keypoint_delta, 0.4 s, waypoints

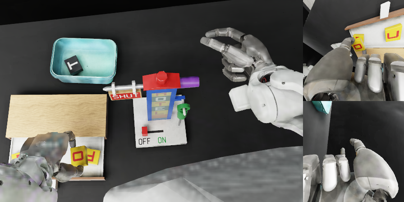R 127 688 371, -92 14 37, -36 -69 -63, 33, tips -47 -75 198, -46 -119 199, -24 -79 96, -4 -83 91, 16 -88 80. L -179 790 117, 18 98 -6, -40 13 91, 45, tips -48 68 199, -48 124 199, -25 76 99, -5 79 94, 14 82 84. Camera 871, 0 95 31, 100 0 0

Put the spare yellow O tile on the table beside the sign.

R497467416514572448500549479 L553479509597474476576453486i500500500
